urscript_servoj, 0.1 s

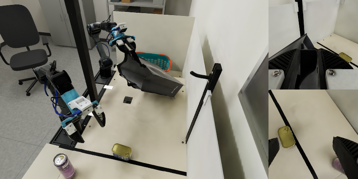R joints -36 51 -60 3 63 -8, 211 -419 253, 54 -34 -77, -48 -88 4, 91. L joints -39 58 -66 -13 28 14, 266 46 391, 69 -69 -24, -71 -71 0, 25. Camera 464 -750 825, -16 73 -67, 98 22 0
servoj([-0.6199, 0.8868, -1.0439, 0.0580, 1.1051, -0.1452]) # right
rq_move(2) # right
servoj([-0.6832, 1.0083, -1.1495, -0.2316, 0.4959, 0.2443]) # left
rq_move(185) # left

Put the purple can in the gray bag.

servoj([-0.7762, 0.8522, -0.9861, 0.0719, 1.1258, -0.1703]) # right
rq_move(0) # right
rq_move(255) # left
